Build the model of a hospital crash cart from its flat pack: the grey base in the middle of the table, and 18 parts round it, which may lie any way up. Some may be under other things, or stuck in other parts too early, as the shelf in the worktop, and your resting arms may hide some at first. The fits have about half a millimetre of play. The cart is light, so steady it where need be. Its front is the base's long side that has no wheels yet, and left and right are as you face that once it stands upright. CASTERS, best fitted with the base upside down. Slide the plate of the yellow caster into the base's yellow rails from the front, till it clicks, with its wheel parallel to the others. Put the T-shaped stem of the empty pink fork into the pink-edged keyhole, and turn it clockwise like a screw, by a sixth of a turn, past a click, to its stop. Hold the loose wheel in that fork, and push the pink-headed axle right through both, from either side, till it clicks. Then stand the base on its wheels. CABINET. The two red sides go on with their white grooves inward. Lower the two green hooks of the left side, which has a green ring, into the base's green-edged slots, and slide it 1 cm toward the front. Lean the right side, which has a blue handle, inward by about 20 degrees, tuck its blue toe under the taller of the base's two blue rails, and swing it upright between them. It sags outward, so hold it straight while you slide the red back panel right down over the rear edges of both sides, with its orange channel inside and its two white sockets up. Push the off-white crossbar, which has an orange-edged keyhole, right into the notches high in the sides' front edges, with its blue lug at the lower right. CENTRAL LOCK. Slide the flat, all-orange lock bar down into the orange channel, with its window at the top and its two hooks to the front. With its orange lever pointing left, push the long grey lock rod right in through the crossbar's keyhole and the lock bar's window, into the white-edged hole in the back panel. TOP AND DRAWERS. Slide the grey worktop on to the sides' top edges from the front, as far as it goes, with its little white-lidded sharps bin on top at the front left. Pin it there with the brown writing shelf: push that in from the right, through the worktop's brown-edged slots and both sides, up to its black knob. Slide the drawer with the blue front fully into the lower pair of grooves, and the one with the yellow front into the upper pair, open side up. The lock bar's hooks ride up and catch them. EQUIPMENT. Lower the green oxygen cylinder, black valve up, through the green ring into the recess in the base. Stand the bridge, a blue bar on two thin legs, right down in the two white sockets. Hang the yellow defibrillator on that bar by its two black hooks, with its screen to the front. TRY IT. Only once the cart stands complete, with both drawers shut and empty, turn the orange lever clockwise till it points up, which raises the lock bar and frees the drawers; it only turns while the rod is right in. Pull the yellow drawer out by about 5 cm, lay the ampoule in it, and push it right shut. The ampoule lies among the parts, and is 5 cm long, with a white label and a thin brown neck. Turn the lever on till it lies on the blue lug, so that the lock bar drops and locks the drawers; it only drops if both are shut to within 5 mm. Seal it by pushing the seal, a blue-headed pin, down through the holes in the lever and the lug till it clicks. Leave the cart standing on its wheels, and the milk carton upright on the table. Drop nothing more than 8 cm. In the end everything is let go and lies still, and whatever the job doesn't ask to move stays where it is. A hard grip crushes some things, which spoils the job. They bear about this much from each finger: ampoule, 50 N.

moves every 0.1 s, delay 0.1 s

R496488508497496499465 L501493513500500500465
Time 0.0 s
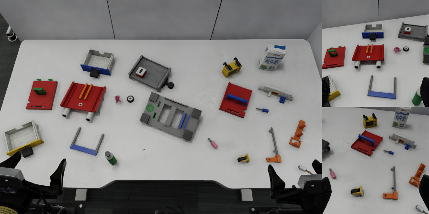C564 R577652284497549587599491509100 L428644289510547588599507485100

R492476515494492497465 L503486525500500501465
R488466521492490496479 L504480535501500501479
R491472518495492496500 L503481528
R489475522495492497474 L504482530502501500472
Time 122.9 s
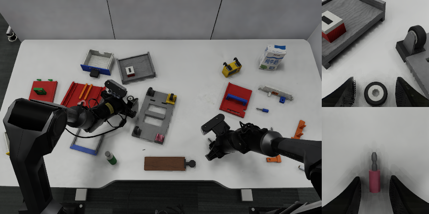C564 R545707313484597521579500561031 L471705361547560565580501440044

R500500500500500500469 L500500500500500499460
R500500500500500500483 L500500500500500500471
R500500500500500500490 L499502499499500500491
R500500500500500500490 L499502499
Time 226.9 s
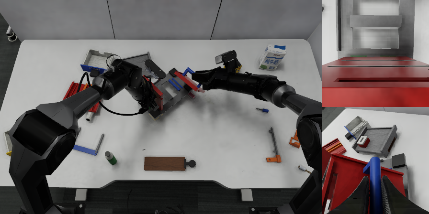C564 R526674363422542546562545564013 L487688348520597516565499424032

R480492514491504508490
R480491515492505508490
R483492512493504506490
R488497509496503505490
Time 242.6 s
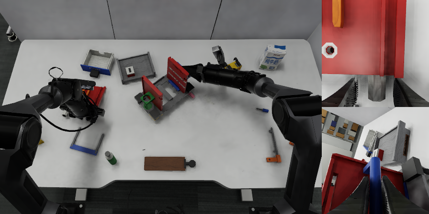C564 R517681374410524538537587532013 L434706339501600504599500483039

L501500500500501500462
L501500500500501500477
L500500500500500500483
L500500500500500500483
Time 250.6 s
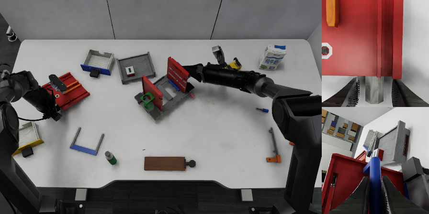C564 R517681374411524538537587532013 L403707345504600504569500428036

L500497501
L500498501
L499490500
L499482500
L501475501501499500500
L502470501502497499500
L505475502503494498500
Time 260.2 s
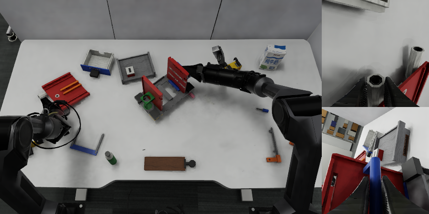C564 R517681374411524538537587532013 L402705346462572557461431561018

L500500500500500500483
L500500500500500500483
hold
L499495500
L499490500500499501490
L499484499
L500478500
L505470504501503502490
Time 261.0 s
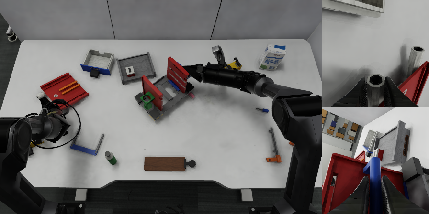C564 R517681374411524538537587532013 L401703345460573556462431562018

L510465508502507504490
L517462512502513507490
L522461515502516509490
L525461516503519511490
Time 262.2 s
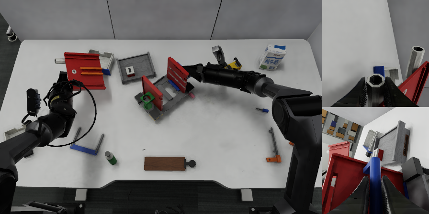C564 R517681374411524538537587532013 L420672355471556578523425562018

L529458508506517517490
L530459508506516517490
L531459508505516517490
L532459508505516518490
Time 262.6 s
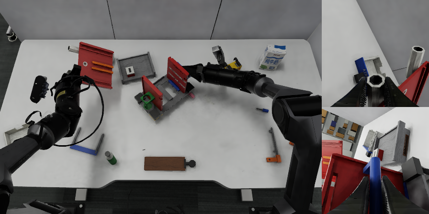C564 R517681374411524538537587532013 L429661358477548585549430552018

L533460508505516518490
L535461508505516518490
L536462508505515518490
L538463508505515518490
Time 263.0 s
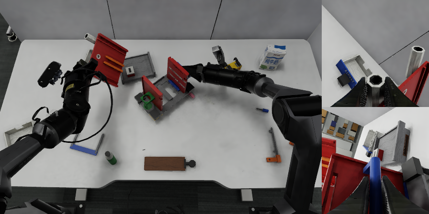C564 R517681374411524538537587532013 L440651361484540590571441539018

L539464508505514519490
L540469509504514519490
L541473509503513518490
L530481506502510513490
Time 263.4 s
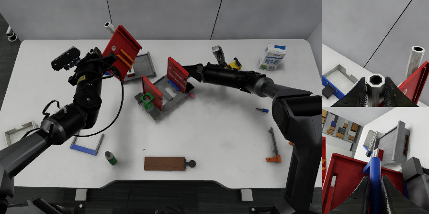C564 R517681374411524538537587532013 L451642363491534594586455525018

L531482505502509513490
L534481505502510514490
L531483504502509512490
L533482502502510512490
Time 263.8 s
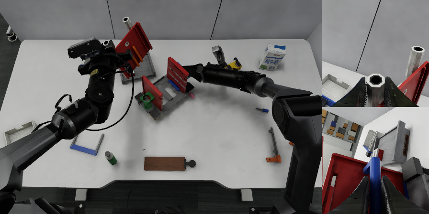C564 R517681374411524538537587532013 L463636366497531595595472512018

L535482502503510513490
L532484501503509512490
L530485499503508511490
L527487499502507509490
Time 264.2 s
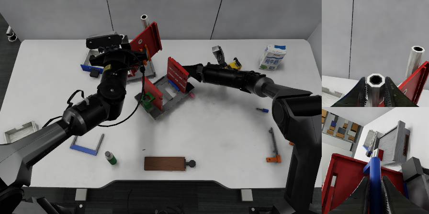C564 R517681374411524538537587532013 L473632367502528596599486502018

L525487498502507508490
L522489498502506507490
L516495498502504504490
L511501498501503502490
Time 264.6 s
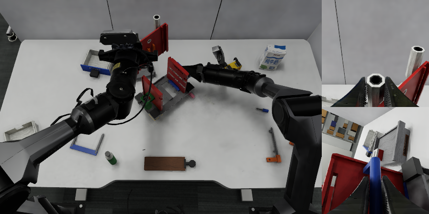C564 R517681374411524538537587532013 L479630367505527596600496496018

L508503498
L508503498502502501490
L508505498
L508506497
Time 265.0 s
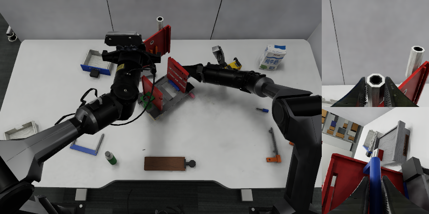C564 R517681374411524538537587532013 L481631367506527596600498494018

L507505497501502501490
L505502497
L504500497
L504498497
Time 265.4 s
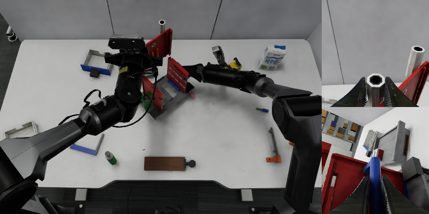C564 R517681374411524538537587532013 L482634367506527596600500494018

L504498497
L504498497
L503498498
L502498498
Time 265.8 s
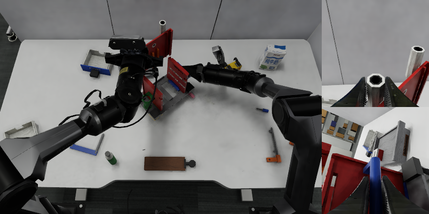C564 R517681374411524538537587532013 L483634367507526596600500493018

L501498499
L501498499
L501498499
L500498500
L500498500
hold
hold
hold
hold
R499500500
R498500499501500499490
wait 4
L499500500
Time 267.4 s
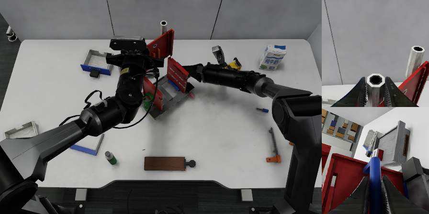C564 R517681374411524538537587532013 L483634367507526596600500492018

L499501500500500499490
L499502500
L499504500500500498490
L499505500
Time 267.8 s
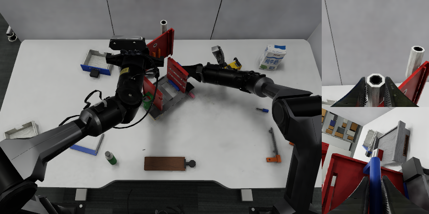C564 R517681374411524538538587533013 L483633367507526596600499493018

L499506500
L499506500
L499506500
L498506500
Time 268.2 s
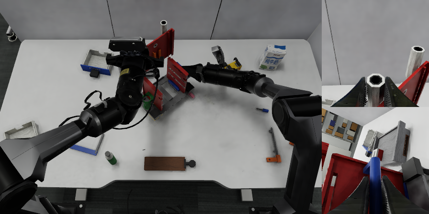C564 R517681374411524538538587533013 L483634366508525597600498493018

L497506499498500501490
L498506501
L499505503
L501505501
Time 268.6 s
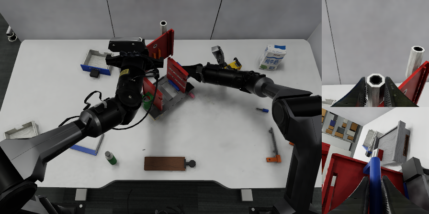C564 R517681374411524538538587533013 L483634366508525596600498493018

L503505500
L501505499
L499505498
L500507499
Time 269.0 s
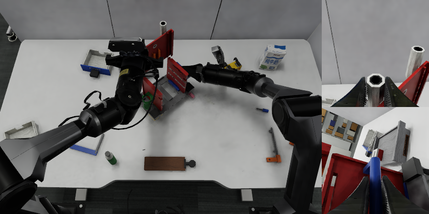C564 R517681374411524538538587533013 L483634366508526596600498493018

L500508500
L500509500
L500509501
L500509501
L500508501
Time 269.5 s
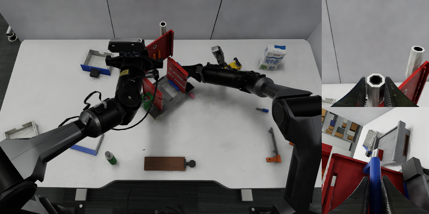C564 R517681374411524538538587533013 L483635366508525596600497493018

L500509501
L500509501
L500508501
L500507501
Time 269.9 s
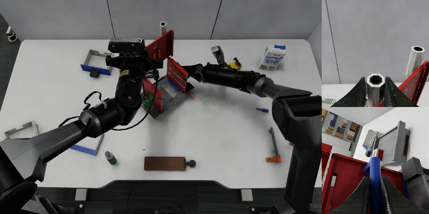C564 R517681374411524538538587533013 L483635366508525596600497492018

L500507501
L500507500
L500506500
L500506500
L500506500
L500506500
L500505500
L501505500
L500505500
L500502500
L500501500
L500499500
L500496500
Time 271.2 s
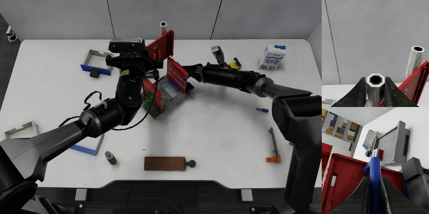C564 R517681374411524538538587533013 L483635366508525596600498492018

L500495500500500501490
L499493501
L499493501
L500493501
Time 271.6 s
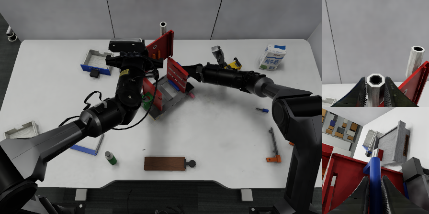C564 R517681374411524538538587533013 L483635366508526596600498493018

L500494500
L499493500
L500493501
L499493501
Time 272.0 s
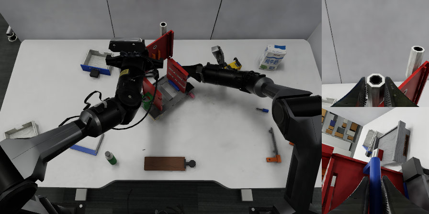C564 R517681374411524538538587533013 L483635366508526596600499492018

L499494500
L499494500
L500494500
L499494500
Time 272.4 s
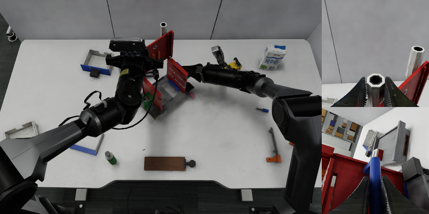C564 R517681374411524538538587533013 L483635366508527596600499492018

L499495500
L500495500
L500495500
L501495500
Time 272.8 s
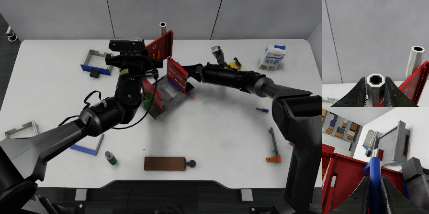C564 R517681374411524538538587533013 L483635367507527596600500493018

L501496500
L501496500
L500496500
L500497500
L500497500
L500498500
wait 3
L501499499
L502500498
L502500498
L501500498
L501501498
L501502498
L501502498
L500504498
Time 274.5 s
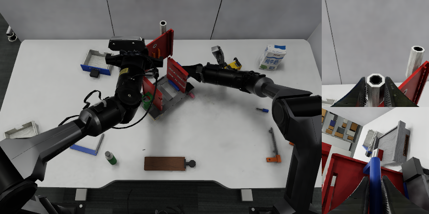C564 R517681374411524538538587533013 L483634367508526596600498492018

L499505500
L498505502
L500505500
L502506499
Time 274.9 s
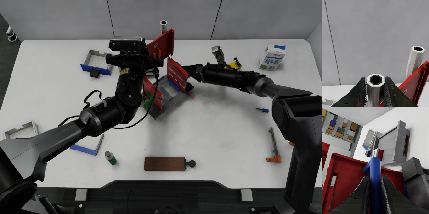C564 R517681374411524538538587533013 L483634367508525596600498492018

L501506497
L499506496
L496507498
L493507500
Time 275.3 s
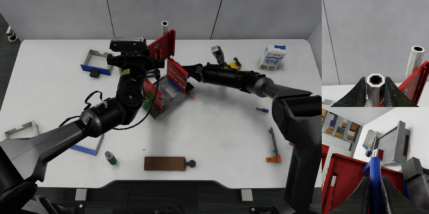C564 R517681374411524538538587533013 L484634366509525596600498492018

L494505502
L495504504
L497505503
L499506501
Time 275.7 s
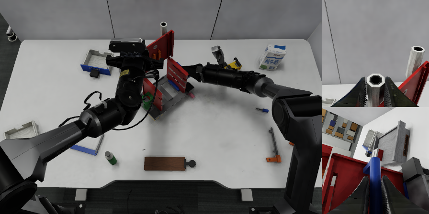C564 R517681374411524538538587533013 L483635366508525596600498492018

L500507500
L500508500
L500509499
L500510499
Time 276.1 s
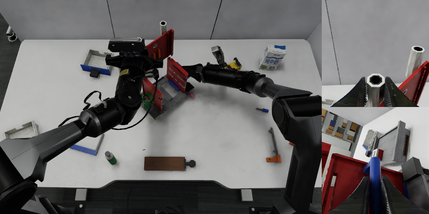C564 R517681374411524538538587533013 L483634367508525597600498492018

L500510499
L500509499
L500509500
L500509500
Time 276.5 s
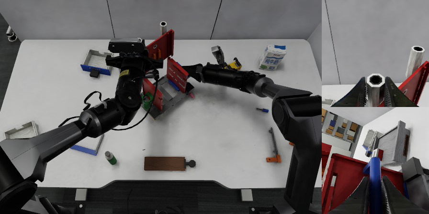C564 R517681374411524538538587533013 L483635366508525597600497492018

L499508500
L500508500
L500507500
L500507500
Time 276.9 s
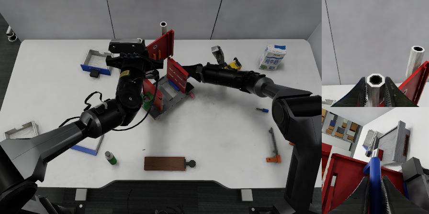C564 R517681374411524538538587533013 L483635366508524597600498492018

L499507500
L499506500
L500506500
L499506500
L499506500
L500505500
L500505500
L499505500
L500503500
L500500500
L500498500
L499496500
L498494501
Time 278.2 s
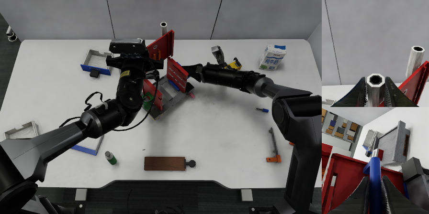C564 R517681374411524538538587533013 L483635366508524597600499492018

L498493501
L499493501
L499493501
L499493501
